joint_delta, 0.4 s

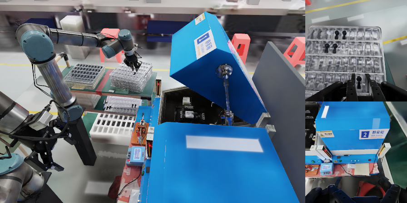R joints -72 -53 -111 -76 82 -164, 377 -312 427, 51 1 -86, -1 -100 -2, 88. L joints -47 -87 -115 -53 99 -210, 430 534 216, 8 30 -95, 96 -27 0, 25. Camera 672 -604 944, -8 74 -67, 100 10 -1

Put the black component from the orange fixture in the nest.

L358509516438548309505
